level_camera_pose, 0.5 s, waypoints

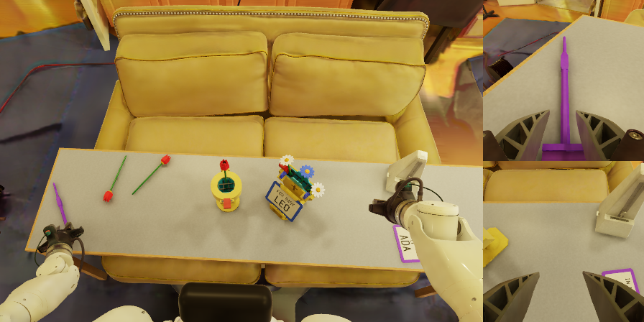R 414 981 360, 3 87 50, 100 0 -6, 44. L -644 1211 370, -37 60 71, 89 0 47, 29. Camera 1450, -1 89 46, 100 1 0
R603745340503587550600500494044 L339803343463560571589500547029

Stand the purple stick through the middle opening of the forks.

R603745340502587550600500495044 L336808349463560571589500547030
